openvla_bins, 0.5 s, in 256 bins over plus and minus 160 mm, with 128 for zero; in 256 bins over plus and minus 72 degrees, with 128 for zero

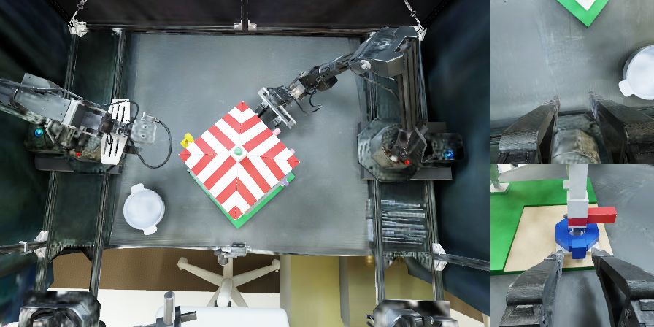R 33 -111 934, -73 67 14, -65 -74 16, 27. L -277 -58 758, 25 17 95, -12 98 -15, 31. Camera 935, 0 -18 -98

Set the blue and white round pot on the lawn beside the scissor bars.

170 129 93 163 148 156 120 107 208 149 152 101 172 135
